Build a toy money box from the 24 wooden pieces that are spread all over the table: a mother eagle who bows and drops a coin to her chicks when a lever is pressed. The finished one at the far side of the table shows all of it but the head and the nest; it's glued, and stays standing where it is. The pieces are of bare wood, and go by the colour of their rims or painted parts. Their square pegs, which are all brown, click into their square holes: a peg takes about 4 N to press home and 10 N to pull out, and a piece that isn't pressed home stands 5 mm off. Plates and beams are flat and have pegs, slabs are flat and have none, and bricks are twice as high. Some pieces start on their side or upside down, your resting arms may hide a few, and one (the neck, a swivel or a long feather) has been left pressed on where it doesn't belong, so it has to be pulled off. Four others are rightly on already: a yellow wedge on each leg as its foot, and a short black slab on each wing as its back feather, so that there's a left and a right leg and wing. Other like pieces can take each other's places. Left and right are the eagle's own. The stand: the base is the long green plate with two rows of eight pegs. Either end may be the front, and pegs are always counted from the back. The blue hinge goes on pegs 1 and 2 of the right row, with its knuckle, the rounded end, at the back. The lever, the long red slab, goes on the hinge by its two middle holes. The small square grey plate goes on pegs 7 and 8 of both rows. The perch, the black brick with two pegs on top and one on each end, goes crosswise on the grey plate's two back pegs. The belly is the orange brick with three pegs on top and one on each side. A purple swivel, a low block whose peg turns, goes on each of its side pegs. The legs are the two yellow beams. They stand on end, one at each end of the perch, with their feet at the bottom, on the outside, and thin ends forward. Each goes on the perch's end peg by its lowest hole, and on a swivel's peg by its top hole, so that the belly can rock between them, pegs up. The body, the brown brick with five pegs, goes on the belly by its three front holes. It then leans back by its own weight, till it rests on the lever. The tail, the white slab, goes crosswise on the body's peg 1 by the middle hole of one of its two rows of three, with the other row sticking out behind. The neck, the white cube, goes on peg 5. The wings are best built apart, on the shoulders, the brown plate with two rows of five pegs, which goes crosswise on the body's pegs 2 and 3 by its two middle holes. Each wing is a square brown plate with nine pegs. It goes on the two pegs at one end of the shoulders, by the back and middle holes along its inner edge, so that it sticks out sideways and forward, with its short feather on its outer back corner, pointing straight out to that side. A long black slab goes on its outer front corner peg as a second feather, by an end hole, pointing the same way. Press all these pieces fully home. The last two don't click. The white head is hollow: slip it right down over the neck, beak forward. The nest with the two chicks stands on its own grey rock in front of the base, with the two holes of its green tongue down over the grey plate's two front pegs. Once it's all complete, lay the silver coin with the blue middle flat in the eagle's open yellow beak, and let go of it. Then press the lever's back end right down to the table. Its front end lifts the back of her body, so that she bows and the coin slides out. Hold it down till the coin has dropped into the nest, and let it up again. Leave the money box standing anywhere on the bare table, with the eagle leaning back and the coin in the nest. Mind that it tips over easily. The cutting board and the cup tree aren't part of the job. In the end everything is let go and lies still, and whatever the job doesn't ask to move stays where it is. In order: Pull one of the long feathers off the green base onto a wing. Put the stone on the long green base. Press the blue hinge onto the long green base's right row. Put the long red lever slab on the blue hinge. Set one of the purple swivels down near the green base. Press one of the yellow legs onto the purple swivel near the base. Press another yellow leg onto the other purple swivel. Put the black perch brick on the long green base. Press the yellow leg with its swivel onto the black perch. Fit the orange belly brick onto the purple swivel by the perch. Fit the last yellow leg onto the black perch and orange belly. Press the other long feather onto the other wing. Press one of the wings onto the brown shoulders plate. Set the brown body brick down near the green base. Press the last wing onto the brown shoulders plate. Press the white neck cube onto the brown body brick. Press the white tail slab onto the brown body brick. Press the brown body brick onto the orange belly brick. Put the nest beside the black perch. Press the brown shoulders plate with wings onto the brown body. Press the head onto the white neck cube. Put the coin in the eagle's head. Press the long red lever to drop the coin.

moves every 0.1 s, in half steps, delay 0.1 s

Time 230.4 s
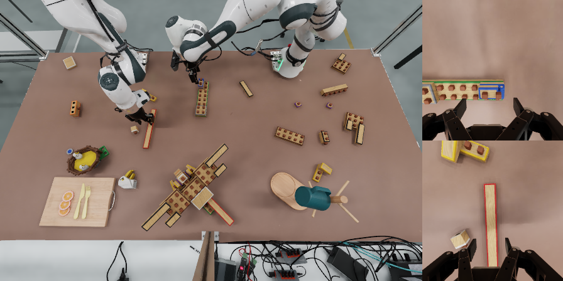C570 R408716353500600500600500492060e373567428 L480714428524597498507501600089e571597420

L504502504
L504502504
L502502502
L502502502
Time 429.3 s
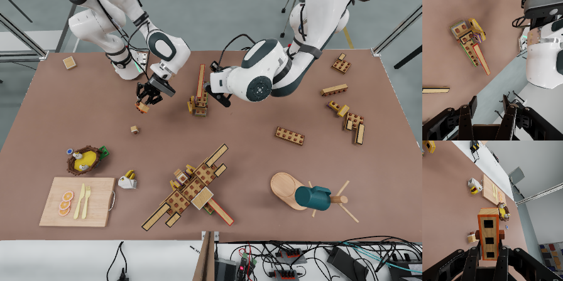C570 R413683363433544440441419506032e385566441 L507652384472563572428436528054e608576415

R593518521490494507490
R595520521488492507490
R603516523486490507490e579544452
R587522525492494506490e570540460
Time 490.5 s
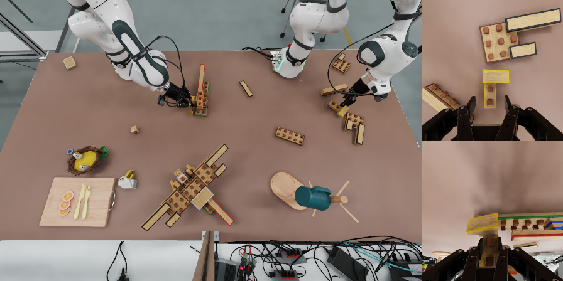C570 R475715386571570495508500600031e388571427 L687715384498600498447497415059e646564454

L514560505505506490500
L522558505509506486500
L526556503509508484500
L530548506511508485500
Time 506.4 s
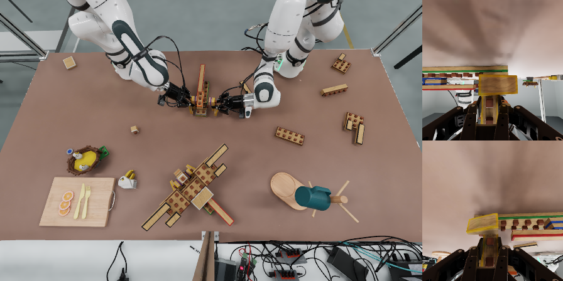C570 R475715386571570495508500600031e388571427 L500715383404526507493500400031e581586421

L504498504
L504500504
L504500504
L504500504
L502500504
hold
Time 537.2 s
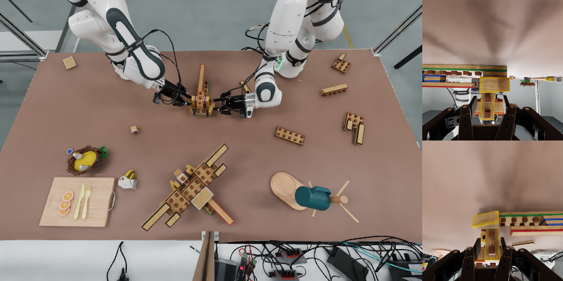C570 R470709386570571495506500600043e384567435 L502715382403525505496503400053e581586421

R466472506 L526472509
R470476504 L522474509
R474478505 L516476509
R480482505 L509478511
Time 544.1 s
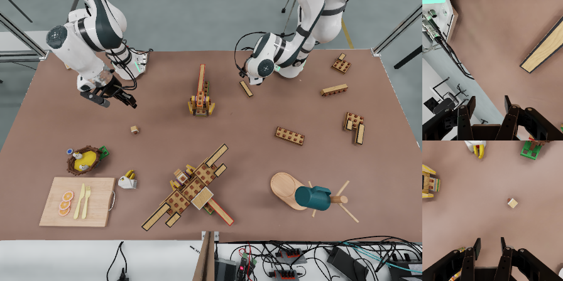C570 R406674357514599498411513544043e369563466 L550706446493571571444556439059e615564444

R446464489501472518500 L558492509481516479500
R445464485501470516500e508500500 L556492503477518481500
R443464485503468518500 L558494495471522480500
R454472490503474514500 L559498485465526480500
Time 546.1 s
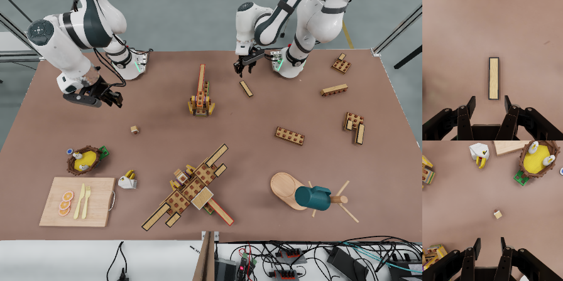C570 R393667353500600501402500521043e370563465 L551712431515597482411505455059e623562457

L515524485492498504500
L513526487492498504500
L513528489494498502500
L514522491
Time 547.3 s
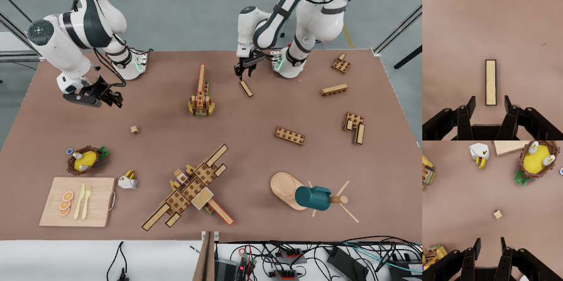C570 R393667353500600501402500521043e370563465 L552716429511597477410500457059e619563456

hold
hold
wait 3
L500522492
L503542486
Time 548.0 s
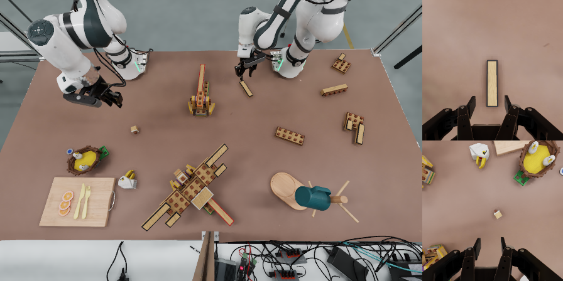C570 R393667353500600501402500521043e370563465 L552717429511597476410500457059e618563455

L505546488
L506556492
L502556494506498496500
L498552492
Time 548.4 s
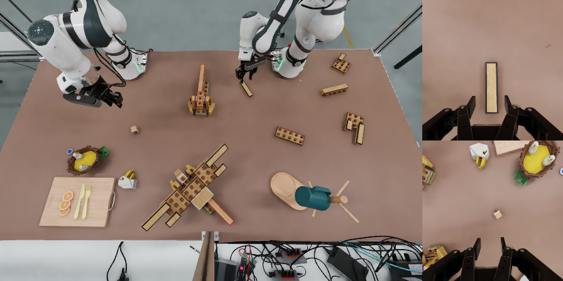C570 R393667353500600501402500521043e370563465 L553721427510596475410498457059e615563453

L492542492
L489536487
L489532487
L489528485
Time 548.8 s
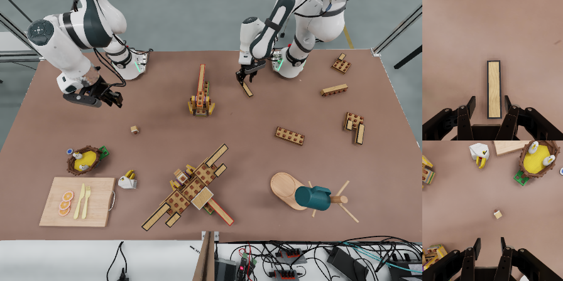C570 R393667353500600501402500521043e370563465 L555727427511597476410499457059e608565448

L489526487
L491526486
L491526486
L491522487
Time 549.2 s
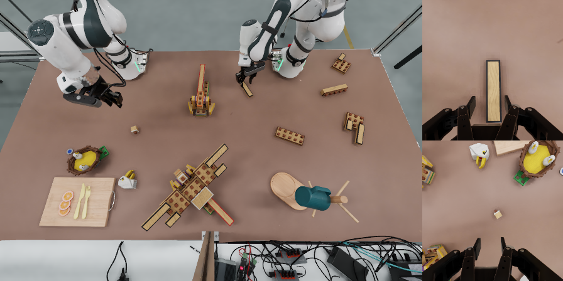C570 R393667353500600501402500521043e370563465 L555729427511597476410499457059e605566446

L491518487
L489514489
L489510489
L489510489
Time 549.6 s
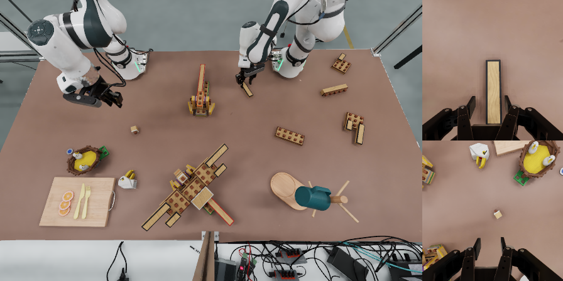C570 R393667353500600501402500521043e370563465 L555731426511597477410500457059e603567444

L491508489
L492508492
L494508494
L498506498
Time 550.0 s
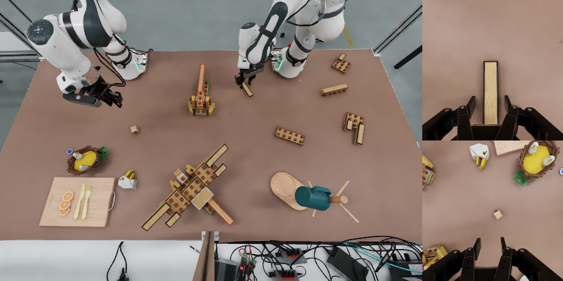C570 R393666353500600500402500521043e370563465 L554732425511597477410500456059e602567443

hold
hold
L500496502
L500494502
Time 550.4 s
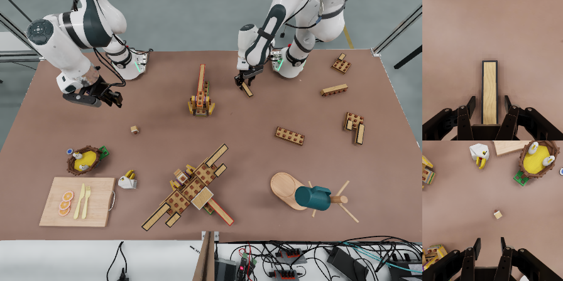C570 R393666353500600500402500521043e370563465 L554733425512597478410501456059e601568442

L500494500
L500494500
L500494502
L500494502
L500494500
L500494500
L500494500
L500496498
L502496498
L504498498
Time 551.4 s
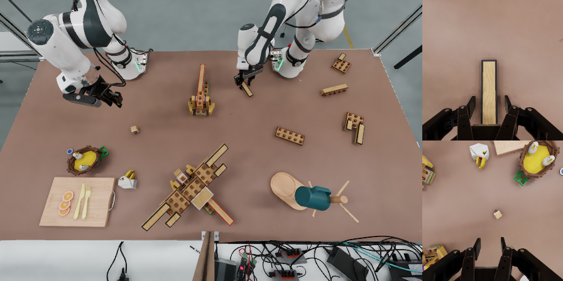C570 R393666353500600500402500521043e370563465 L553732425511597477410500457059e601568442

L504498500
L506500500
L506500500
L506500500500500500494
L506500500500500500494
L506500500500500500494
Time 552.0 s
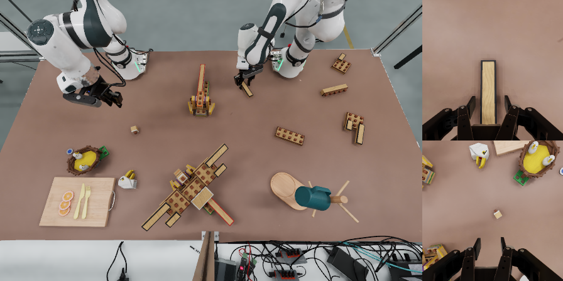C570 R393666353500600501402500521043e370563465 L553732425511597477410500457056e601568442

L504500500
hold
hold
hold
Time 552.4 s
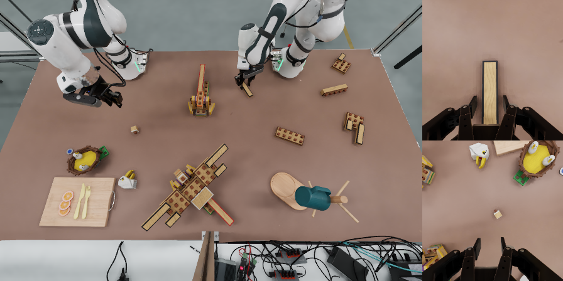C570 R393666353500600501402500521043e370563465 L554732425511597477410500457053e601568443

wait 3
L500500500500500500494
L500500500500500500494
L500500502500500500494
L500500502
L500500500
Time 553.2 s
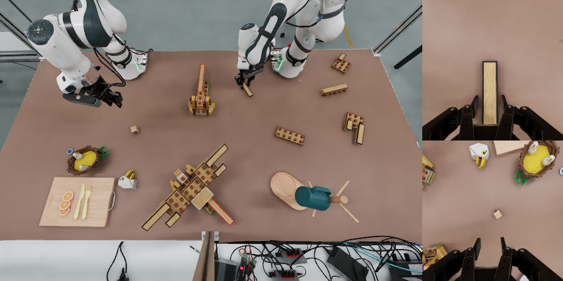C570 R393666353500600501402500521043e370563465 L554732425511597477410500457047e602568443

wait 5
L500500500500500500494
L500500500500500500494
L500500500500500500495
hold
hold
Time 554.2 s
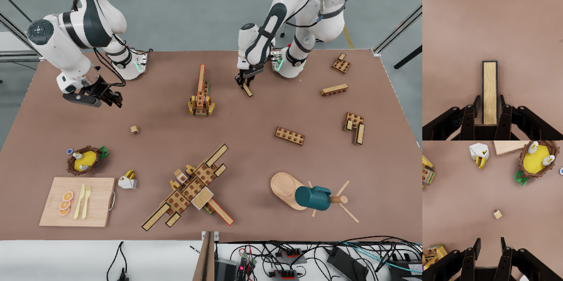C570 R393666353500600501402500521043e370563465 L554732425511597477410500457041e602568443

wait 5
L500500500500500500494
L500500500500500500494
L500500500500500500494
hold
hold
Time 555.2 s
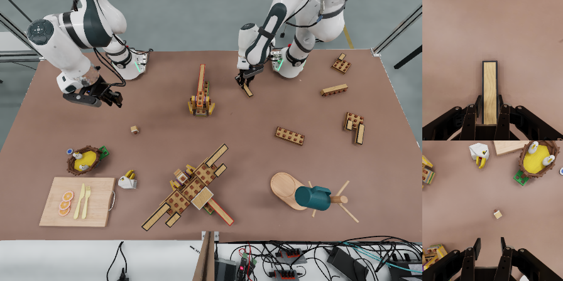C570 R393666353500600501402500521043e370563465 L554732425511597477410500457036e602568443

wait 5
L500500500500500500464
L500500500500500500464
L500500500500500500466
L500500500500500500469
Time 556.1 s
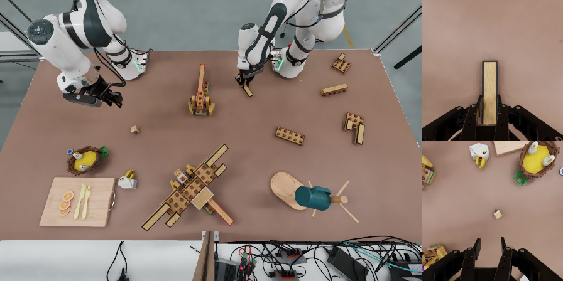C570 R393666353500600500402500521043e370563465 L554732425511597477410500457031e602568443

L500500500500500500469
L500500500500500500469
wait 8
L500494500
L500488500
L500476500
L500462500
L487452485
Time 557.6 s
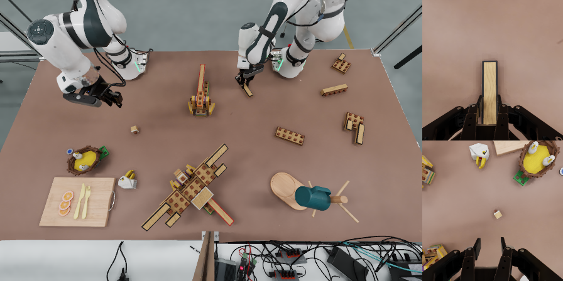C570 R393666353500600500402500521043e370563465 L553731425511597477410499456031e602567443

L474444469
L480448455500498498490
L489458451500496498490
L496470452502494498490
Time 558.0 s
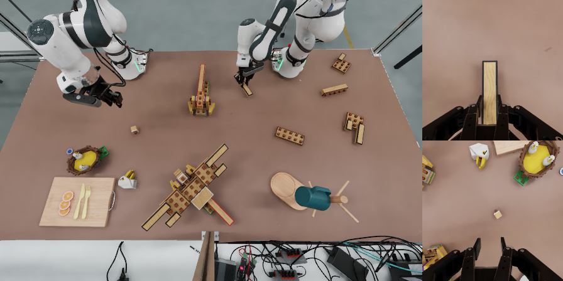C570 R393666353500600500402500521043e370563465 L551724421510597476411498455031e609565447

L500482456502494496490
L502488462504494496490
L500490470504494496490
L497490472504496496490
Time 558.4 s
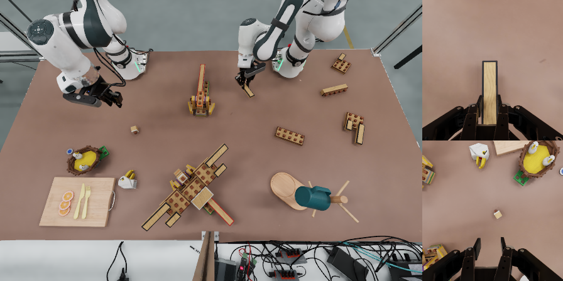C570 R393666353500600500402500521043e370563465 L551721416511596476412498452031e612564449

L495490474504496496490
L495490472
L495490474
L495492478
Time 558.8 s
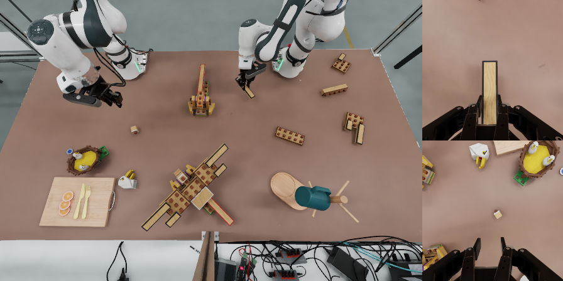C570 R393666353500600500402500521043e370563465 L552720413511596476414498450031e613564448

L495494484
L495496488
L495496490
L495496490
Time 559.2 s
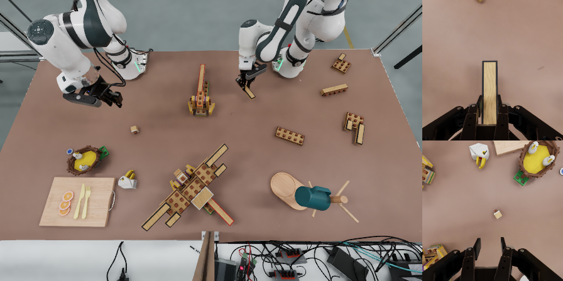C570 R393666353500600500402500521043e370563465 L552719412512597477414498449031e613564448

L494498492
L496500494
hold
L498504502
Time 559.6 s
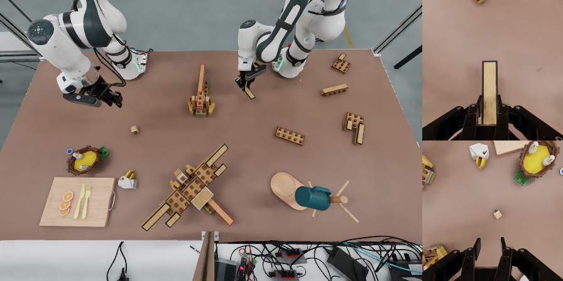C570 R393666353500600500402500521043e370563465 L551718410512597477414499450031e613564448

L500504504
L498504504
L498504504
L498504504
L498504502
L498504502
L500504502
L500504500
hold
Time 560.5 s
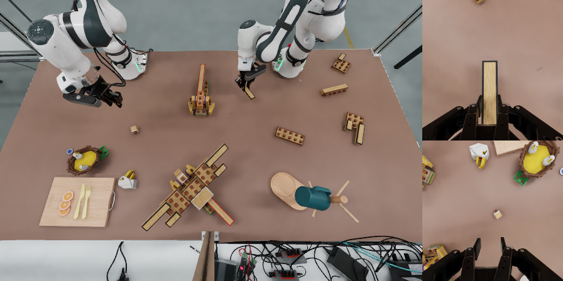C570 R393666353500600500402500521043e370563465 L551718411513597478413500450031e613564448

hold
hold
L513492475500492500490
L529484449500484500490
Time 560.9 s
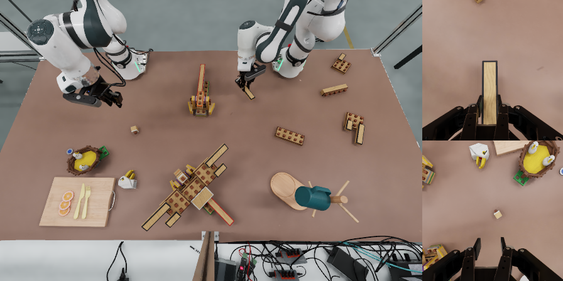C570 R393666353500600500402500521043e370563465 L551719411513597478413500450031e613564448

L542476426500480500490
L540476432500484502490
L548472432498484502490
L553470435498484502490
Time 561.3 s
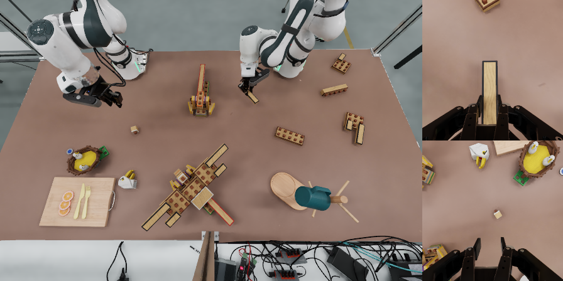C570 R393666353500600500402500521043e370563465 L556718402516597480419501442031e614564446

L562466433498482502490
L553466445498486502490
L559466445498486504490
L563468447498484504490
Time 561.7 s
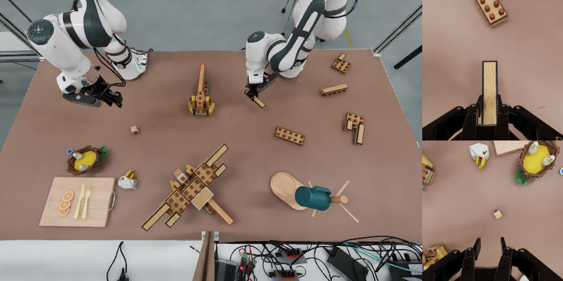C570 R393666353500600500402500521043e370563465 L562716393518597482424502436031e616564445

L571468444498482502490
L562472457498486502490
L566472457498486502490
L570472458498484504490
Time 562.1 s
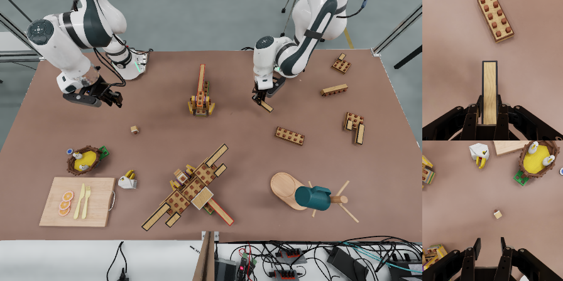C570 R393666353500600500402500521043e370563465 L572714383519597484430502428031e620563445

L578472454498482502490
L568474463498486502490
L572474466498486502490
L574474466498486502490
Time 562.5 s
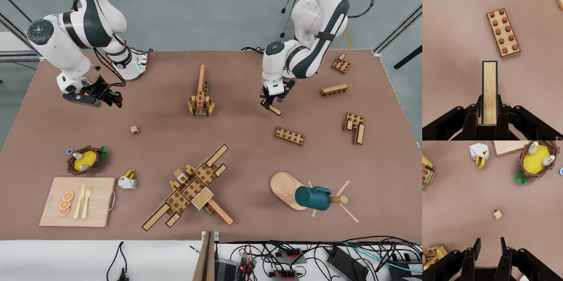C570 R393666353500600500402500521043e370563465 L580712377520597486437502423031e623563445

L584474462498484502490
L570476470498488502490
L574476470496486502490
L578476470496486502490
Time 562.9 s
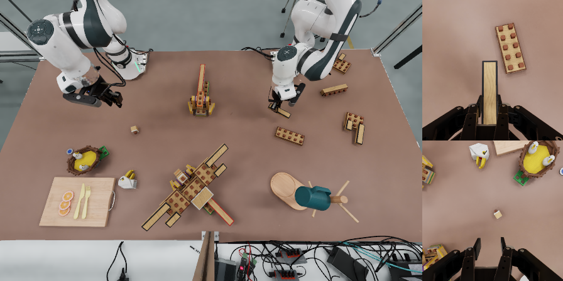C570 R393666353500600500402500521043e370563465 L592711371521597488445502417031e626563445

L588476468496484502490
L575476474496488502490
L579476476496488500490
L583476476494488500490
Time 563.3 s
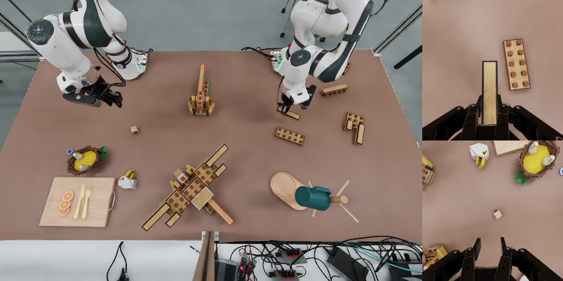C570 R393666353500600500402500521043e370563465 L603710366521597491453502412031e628563446

L591476477494486500490
L577478482496490500490
L581478484496488500490
L583478488496488500490
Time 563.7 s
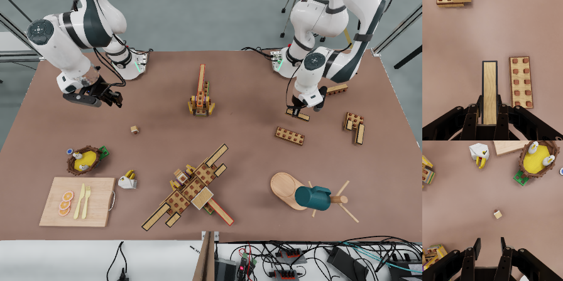C570 R393666353500600500402500521043e370563465 L615709363522597493461502408031e631563446

L593478489496486498490
L579478492496490498490
L580478496494488500490
L584480500494488500490
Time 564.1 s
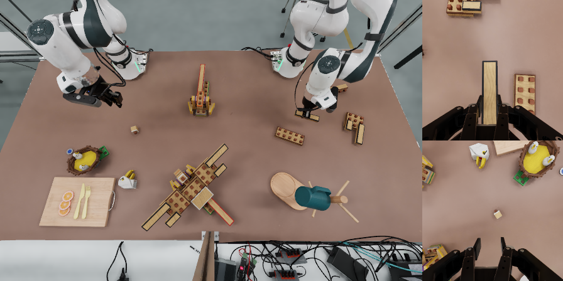C570 R393666353500600500402500521043e370563465 L627709361523597495470502405031e633563447

L594480503494486500490
L578480502496488500490
L578482506496488500490e516498533
L580482510496488500490
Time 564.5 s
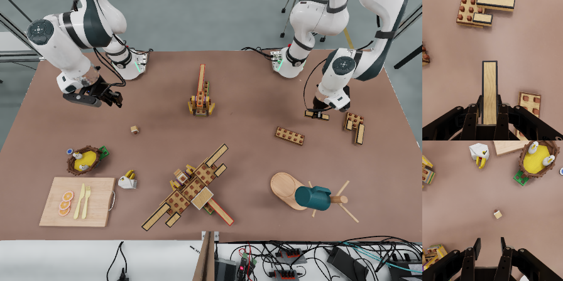C570 R393666353500600500402500521043e370563465 L639708360523597497478502402031e635563448

L589482515496486498490
L571484514496490500490
L573484518494488500490
L577484522494488500490
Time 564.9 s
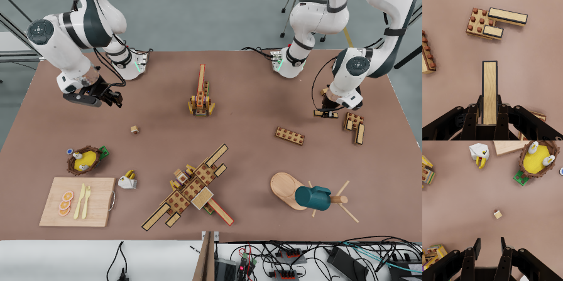C570 R393666353500600500402500521043e370563465 L651708362523597499487502401031e636563449

L587484527494486498490
L569484524494490500490
L571484528494488500490
L570484532494488500490
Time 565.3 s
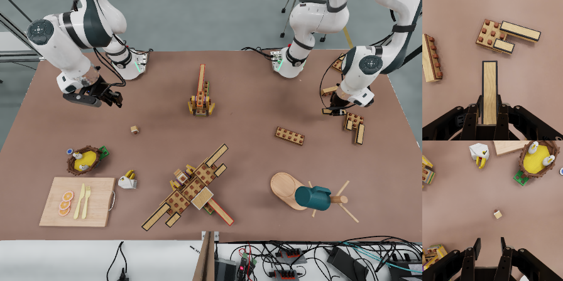C570 R393666353500600500402500521043e370563465 L663707365524597502496503400031e638563450

L578484536494486500490
L564486531494490500490
L564486535494490500490
L566486539494488498490
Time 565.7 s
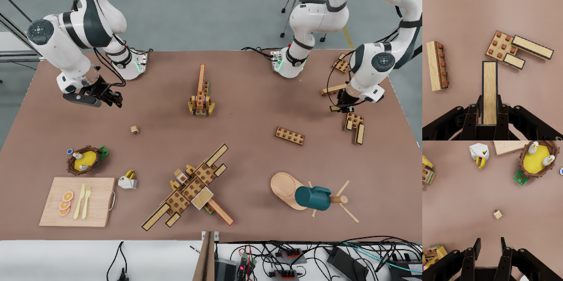C570 R393666353500600500402500521043e370563465 L673707370524597504505503400031e639563452

L572486546494486498490
L558486539494490500490
L558486543494488500490
L558486547494488500490
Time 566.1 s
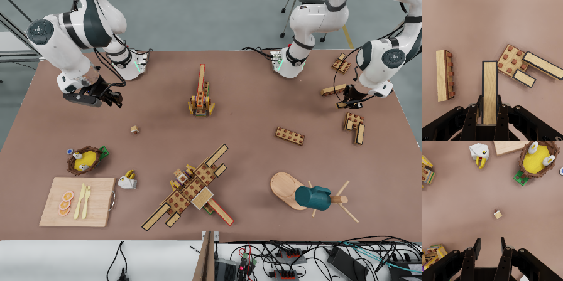C570 R393666353500600500402500521043e370563465 L685707377524597506514503401031e640563454

L565486553494486498490
L552486545494490498490
L552486549494490498490
L551486553494488500490
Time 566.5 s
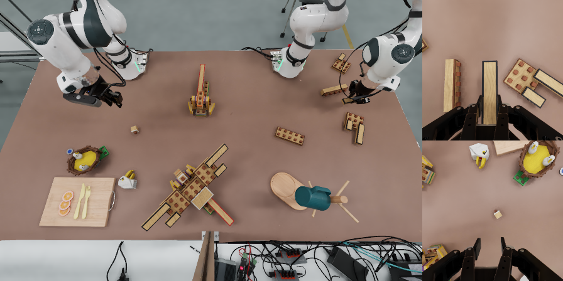C570 R393666353500600500402500521043e370563465 L695707384523597508523503403031e641563456

L557486561494486500490
L547488551494490500490
L547486555494490498490
L545486556494488498490
